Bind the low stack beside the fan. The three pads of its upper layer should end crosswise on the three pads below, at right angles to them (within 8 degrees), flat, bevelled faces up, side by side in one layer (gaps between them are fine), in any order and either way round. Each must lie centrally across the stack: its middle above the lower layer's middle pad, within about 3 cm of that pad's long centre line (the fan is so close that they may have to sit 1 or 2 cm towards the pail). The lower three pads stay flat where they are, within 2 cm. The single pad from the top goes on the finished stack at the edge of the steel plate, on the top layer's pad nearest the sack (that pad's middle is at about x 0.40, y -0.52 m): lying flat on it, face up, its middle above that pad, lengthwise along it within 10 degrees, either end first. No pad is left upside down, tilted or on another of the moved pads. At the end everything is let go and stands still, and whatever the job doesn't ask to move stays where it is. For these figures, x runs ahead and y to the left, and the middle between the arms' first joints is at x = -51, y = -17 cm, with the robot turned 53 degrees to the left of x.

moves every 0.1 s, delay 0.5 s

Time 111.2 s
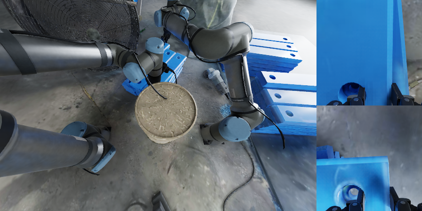C566 R514635473487599508559501581036 L494635338500600500580500440038

R517498494500506500490 L487500502500506501490
R518498494500506500490 L488500502501506501490
R518498494500506500490 L487500502501505500490
R517498494501506500490 L487500501500505500490
R516498495501506500490 L488500501500504500490
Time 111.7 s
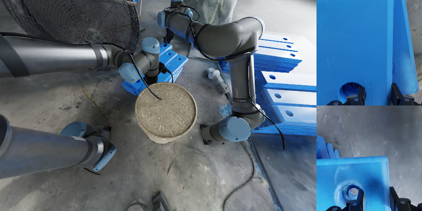C566 R520635471488599510565501576036 L489635338501600499575499434038

R515498494501506500490 L489500501500505500490
R515498493500506500490 L489500502500505500490
R516498491500506500490 L488500502500505500490
R516498491500506500490 L488500502500505500490
R516498491500506500490 L488500502501505500490
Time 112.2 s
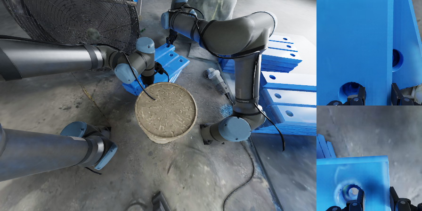C566 R527635468489599511572501570036 L484635339500600500569500428038

R516498492500506500490 L488500503500505500490
R516498492500506500490 L488500502500505500490
R516498492501506500490 L488500502500505500490
R515498491501506500490 L489500502500505500490
R515498491501506500490 L489500502500505501490
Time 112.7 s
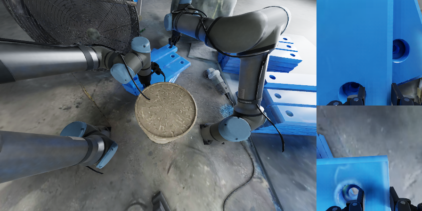C566 R533635464490599512577501563036 L480635339500600500563499422038

R515498490500506500490 L488500503500505501490
R514498489500506500490 L488500503501505500490
R514498489500506500490 L488501503500505500490
R514498489501506500490 L489501503500505500490
R514498490501505500490 L489500503500505500490
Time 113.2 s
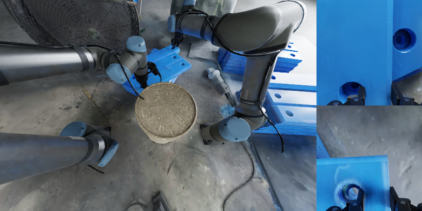C566 R539635460491599513583500556036 L475635340501600500556499417038

R515498490500505500490 L488500502500505500490
R510499494500504500490 L491500502500503500490
R510499493500504500490 L492501502500503500490
R510499491501505500490 L491501503500504500490
R512498487500506500490 L489501504500505500490
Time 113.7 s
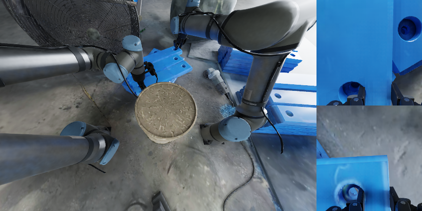C566 R545635454492599514588500548036 L470635341500600500548500412038

R513498487500506500490 L488500504500505501490
R512498487500506500490 L489500504500505501490
R512499487501506500490 L488500504500505501490
R512499488501506500490 L489501504500505500490
R513499488500506500490 L489501504500505500490
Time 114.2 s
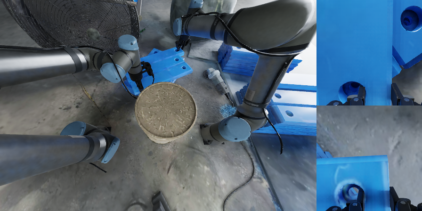C566 R549635451493599514590500543036 L467635342501600500542499409038

R509498492500504500490 L492501503500503500490
R509498491500504500490 L492501503500503500490
R508498490501504500490 L491501504500504500490
R511499486500506500490 L489501505500505500490
R510499487500506500490 L489500505500505500490
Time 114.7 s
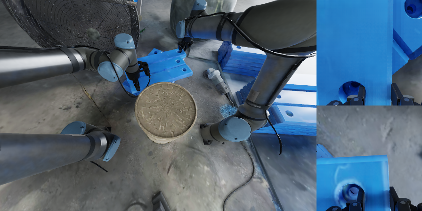C566 R554635445495599515594500535036 L463635344500600500534500406038

R510499486500506500490 L489500505500505501490
R510498486501506500490 L489501506500505501490
R511498486501506500490 L489501506500505500490
R511498487501506500490 L489501506500505500490
R507499491500504500490 L492501504500503500490
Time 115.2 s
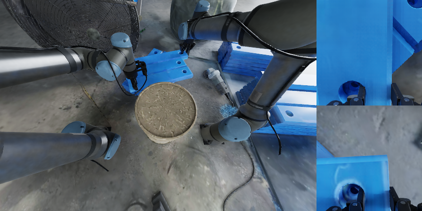C566 R558635440496599515596500528036 L459635346501600500528499404038

R507499491500504500490 L493500504501503501490
R506499489500504500490 L492500505500504500490
R508499485500506500490 L490501507500505500490
R508499485500506500490 L490501507500505500490
R508499485501506500490 L491501507500505500490
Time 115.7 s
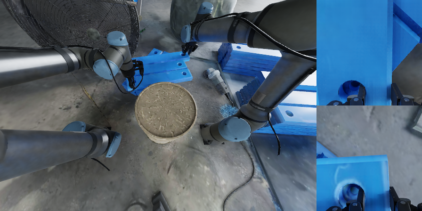C566 R562635434497599515598500520036 L455635348500600499520499402038

R508499485501505500490 L490500507500505501490
R507499484501505500490 L490500507500505500490
R507499485500505500490 L490500507500505500490
R505499489500504500490 L493501506500503500490
R504499490500504500490 L494501506500503500490
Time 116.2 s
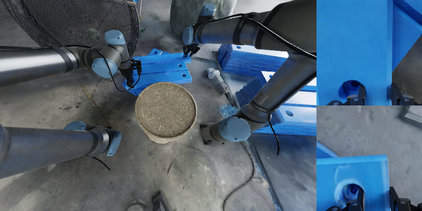C566 R565635429498599515599500513036 L452635350500600500513500401038

R504499488500505500490 L493500507501504501490
R500500500500500500490 L500500500500500500490
R500500500500500500490 L500500500500500500490
R499500503 L504499495
R501500495
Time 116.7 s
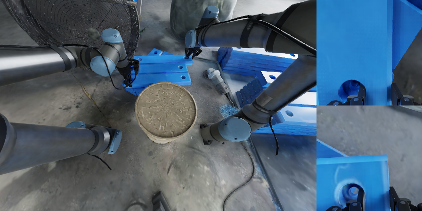C566 R567634423499599515600500505036 L449635353500600499505499400038

hold
hold
hold
hold
hold
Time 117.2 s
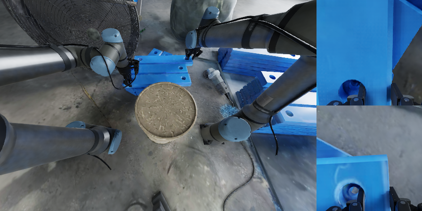C566 R568635421500599515600500504036 L449635353500600499504499400038

L499500501
R500499499
R501499497500501500490 L498500503500501500490
R501500495500502500490 L496500504500502500490
R502500494 L495500505
R502500494500502500490 L495500504500503500490
R502500494500502500490 L496500504
R502501494 L496500505500503501490
R502501494500502500490 L496500505
R502500493500502500490 L495500505500502501490
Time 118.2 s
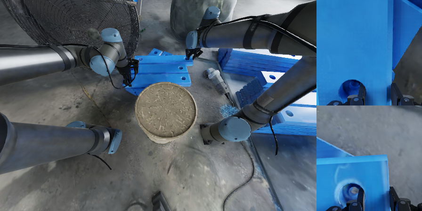C566 R568634420500599515600500501036 L448635354501600499502499400038

R502500493500503500490 L495500504500502500490
R502500493 L495500505500503500490
R502501494500502500490 L496500505
R502501494 L496500505501502501490
R502501494499502500490 L496500505501502501490
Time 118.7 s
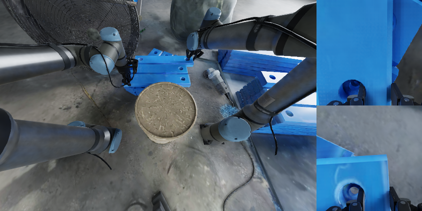C566 R569634418500599516600500499036 L447635355500600499499499400038

R502500494499502500490 L495500505
R502500493499503500490 L495500505500502500490
R502500493 L495500505500502500490
R502501493500502500490 L495500505500503500490
R502501494 L496500505
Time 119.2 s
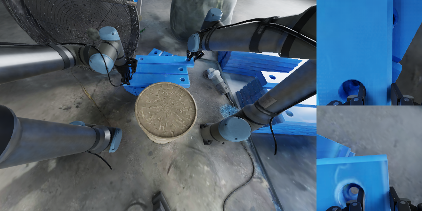C566 R570634415501599516600500496036 L445635357500600500496500400038

R500500500 L500500500500500500490
R500500500 L500500500
L501499498
hold
hold
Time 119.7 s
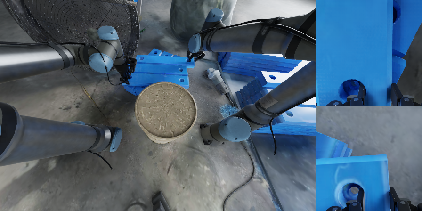C566 R571634413501599516600500492036 L444635358501600500493500400038

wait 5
R500501498 L499500501
R501502497 L498501502
R501502496 L497501503500501501490
R501501492500503500490 L495501506500503501490
R502500487500505500490 L493501509500505501490
R502500484500506500490 L493501510500506500490
R502499484500506500490 L493501510500505500490
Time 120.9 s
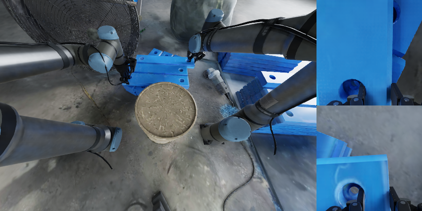C566 R571634412501599516600500492036 L444635358501600500493500400038

R500500500500500500490 L500500500500500500490
R500500500500500500490 L500500500
R500500504 L504499493500497500490
R500500497 L501500498
hold
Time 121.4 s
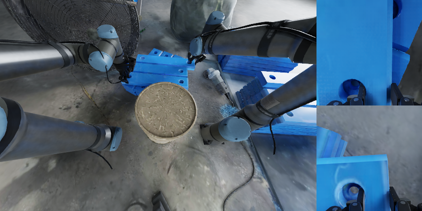C566 R572634407502599515599500487036 L443635360500600500488500401038

hold
hold
hold
hold
R500499499 L499500500
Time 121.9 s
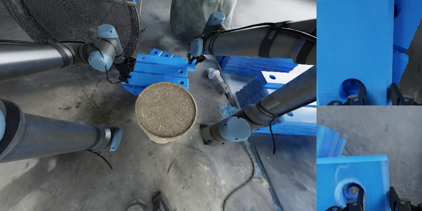C566 R572635407502599515599500486036 L443635360500600500488500401037

R500499498 L498500501
R500499496500501500490 L497500503500501500490
R500499495500502500490 L496500505500502501490
R501499494 L495500506500503501490
R501499494500502500490 L495500506
R501499494500502500490 L495500506500503500490
R501499493500503500490 L495500506
R501499493 L495500507501503501490
R500500500500500500490 L500500500500500500490
R500500500500500500490 L500500500
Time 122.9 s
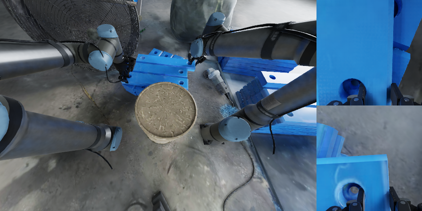C566 R572634405502599515599500484036 L442635361500600499485499401037

L504499493
L507498489
L507498491
L503499497
hold
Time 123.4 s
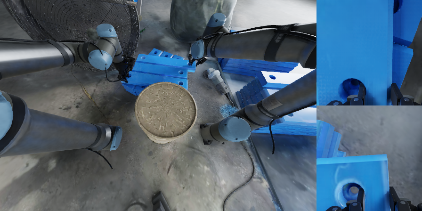C566 R573634403503599515598500481036 L441635362500600499482499402038

hold
hold
hold
L500500501
R500500502 L499500502
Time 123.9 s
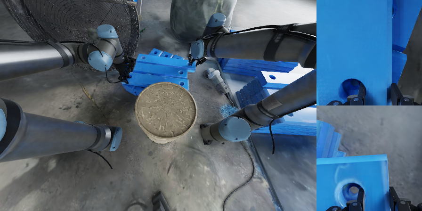C566 R573634403503599515598500481036 L443635360501600499483499401038

R500500502 L498500504
R500500503500499500490 L497499505
R500500503 L496499505501499501490
R500500503 L496499505
R499501503500499500490 L496499505
R500501500 L496500506
R500501497500501500490 L495499507501501500490
R500501494 L495500507501502500490
R501501493500502500490 L495499507501503501490
R501501493500502500490 L495500506
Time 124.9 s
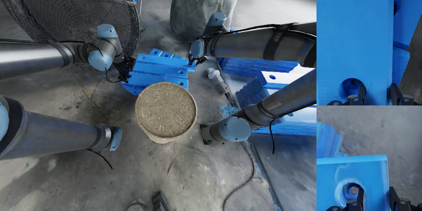C566 R573634404503599516598500482036 L442635361500600499483499401038

R501500493 L495500507500502501490
R501500493500502500490 L495500506500502500490
R501500493499502500490 L495500507500503500490
R501501489499504499490 L494500509500504500490
R500500500500500500490 L500500500500500500490
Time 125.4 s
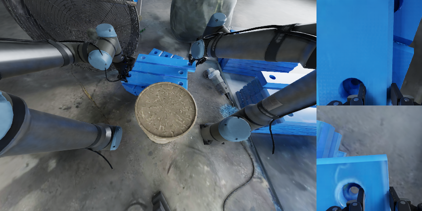C566 R573634402503599516598500481036 L441635363500600500481500402038

R500500500500500500490 L500500500
R500500503 L502499496
hold
hold
hold
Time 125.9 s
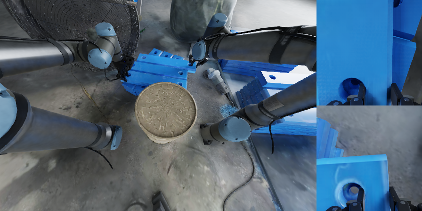C566 R573634399503599515597500477036 L439635365500600500477500403038

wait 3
L499500501
hold
R500501500 L498500502
R500502500 L497500502
R500502500 L497500503
R500503499 L496500503
R501502494500501499490 L496500507500503501490
R501502488500504499490 L494500510501505501490
R501500484500506499490 L494500512500506501490
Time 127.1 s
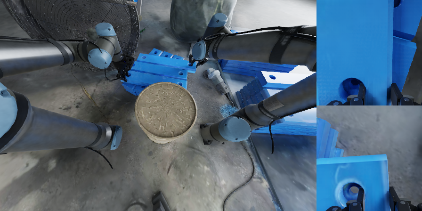C566 R573633400503599515597500477036 L440635365500600500478500402038

R501500483500506500490 L493500512500506500490
R501500483500506500490 L494500512500506500490
R501500483500506500490 L494500512500506500490
R501500484500506500490 L495500512500505500490
R501500486500505500490 L495500510500505500490
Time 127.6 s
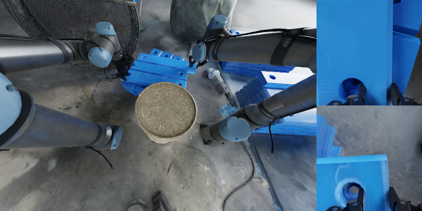C566 R573634397504599515597500475036 L438635367500600500474500403038

R501500488499504500490 L496500509500504500490
R500500489499504500490 L496500509501504501490
R500500489500504500490 L496500509500504501490
R500500489500504500490 L496500508500504501490
R500500491500503500490 L497500507500503500490
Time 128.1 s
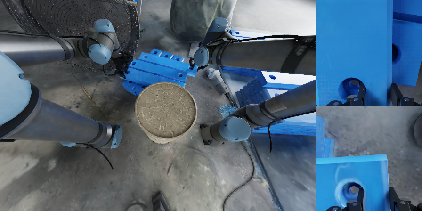C566 R573634390506599515594500466036 L436635372501600500466500406038

R500500492500503500490 L498501506500503500490
R499500493 L498500506
R499500493500502500490 L498500506500502500490
R500500500500500500490 L500500500
R500500500 L500500500
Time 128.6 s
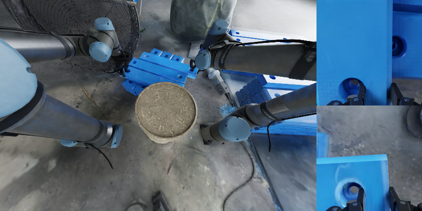C566 R573634385507599514592500460036 L435635376500600500460500408038

L500499497
hold
hold
hold
hold
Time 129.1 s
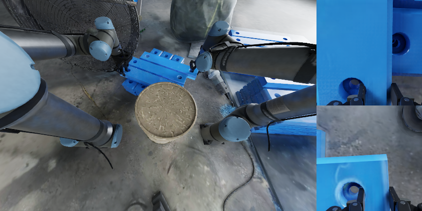C566 R573634382507599514591499458035 L435635377500600500457500410038

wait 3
R499499501
L499499500
R498498501 L498499501
R498498501 L498499501
R497498501 L497500502
R497498501 L496499503
R496499501 L495499503
R496500502 L495499504
R496500502 L494499504
R495500502 L494499505
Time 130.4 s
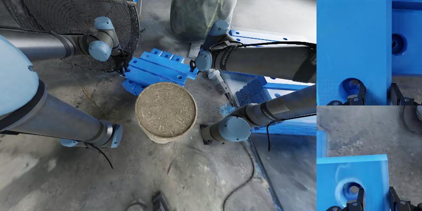C566 R573634383507599514591500458035 L435635376500600500457500410038

R495500502 L494500504
R495500502 L495500504
R494500502 L496499504500498500516
R494500502 L497499503500499500516
R493500502 L498499503500499500516
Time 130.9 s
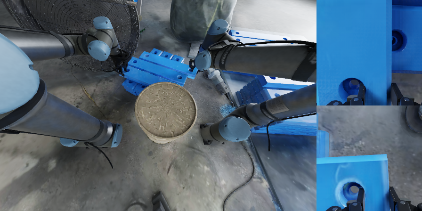C566 R572633384507599514591500458035 L434634377501600499457500410038

R493500503 L499500502501500500512
R491500503
R491500504
R490500504 L499496501
R491500504 L499491501
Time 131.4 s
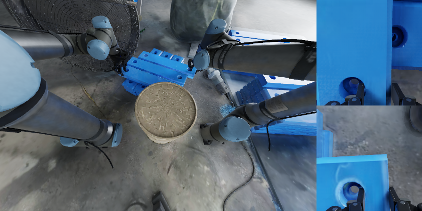C566 R569633384507599514591500458035 L432634378501600499457499410048

R490500503 L499487501
R490500503 L500487501
R491501503 L500488500
R493501503 L500488500
R495501502 L501487499
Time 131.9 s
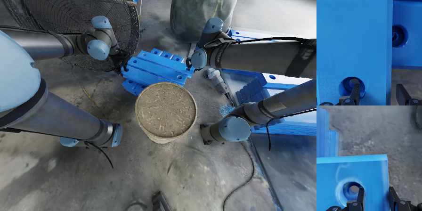C566 R566633386507599514591500458035 L432634378501600500457500409054

R495500502 L502488499
R497501501 L503487499
R498502500 L504488499
R499502500500500500519 L504487499
R500502499500500500519 L504488499
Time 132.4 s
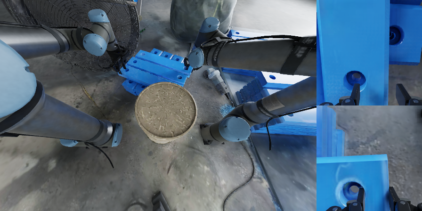C566 R562633388507599514591500458035 L432628378500600500458500409054

R500496498500500500519 L503490499
R500491496499500499512 L502492499
R499486496 L502494499
R499487498 L502494499
R499489498 L502496499
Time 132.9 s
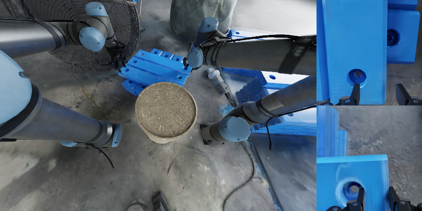C566 R561633388507599515591500458039 L433623378500600500458500409054

R500491498 L501497500
R499491497
R500492498
R499492498
R500493498
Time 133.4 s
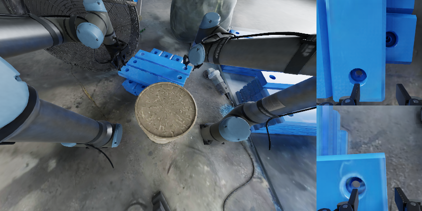C566 R561629387507599514591499458054 L434620377500600500458500409054

R500494498
R500495498
R500495498
R500495498
R500496499
